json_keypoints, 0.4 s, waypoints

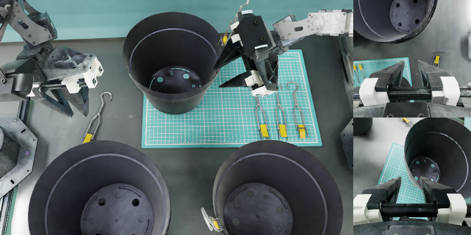R 113 -72 192, -1 72 -69, 94 24 24, 38. L 8 207 248, -35 -21 -91, 10 96 -26, 27. Camera -275 16 767, 45 1 -89, -1 -100 -2
{"right": {"points": [115.0, -159.0, 275.3, 86.0, -79.6, 185.3, 140.7, -65.4, 199.0]}, "left": {"points": [49.3, 231.7, 357.6, 9.9, 229.3, 241.8, 5.3, 183.9, 253.9]}}

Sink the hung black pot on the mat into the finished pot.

{"right": {"points": [101.3, -84.2, 307.7, 74.5, -44.2, 194.0, 124.7, -17.2, 206.6]}, "left": {"points": [-14.1, 247.9, 367.6, -49.5, 258.7, 251.0, -66.1, 214.8, 261.9]}}
